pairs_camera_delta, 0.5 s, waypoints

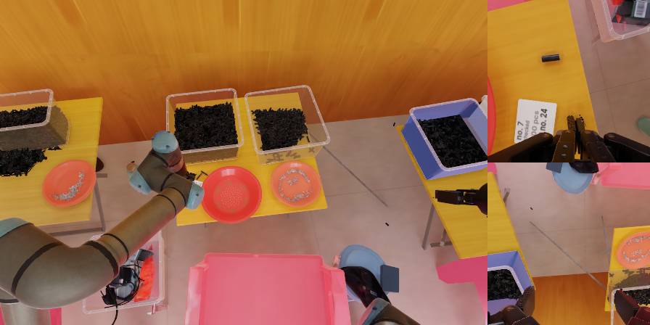R 531 79 767, -3 1 100, -100 1 -3, 88. L -245 83 1206, 0 47 88, -99 -12 6, 4. Camera 1129, 0 -47 -88

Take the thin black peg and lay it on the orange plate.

R: position x=-121 y=-17 z=+84 rotation rx=-14.7 ry=-1.0 rz=+25.6 | L: position x=+55 y=-19 z=-41 rotation rx=+1.7 ry=+10.0 rz=+14.8 grip=-4
